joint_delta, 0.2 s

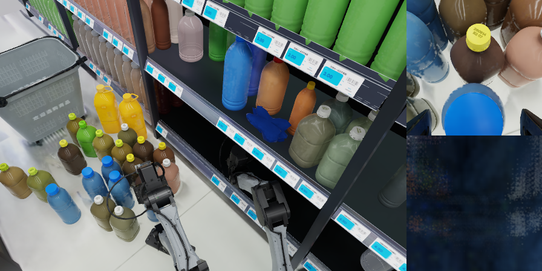R joints 43 131 88 51 73 -10, 500 18 220, 86 -51 4, -51 -86 4, 75. L joints 53 31 55 -73 1 1, 95 350 238, 42 52 -74, 78 -62 1, 72. Camera -344 -78 1197, 59 28 -75, 42 -91 0

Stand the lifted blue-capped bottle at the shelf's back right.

R500498501503499500460 L509492479520504504501
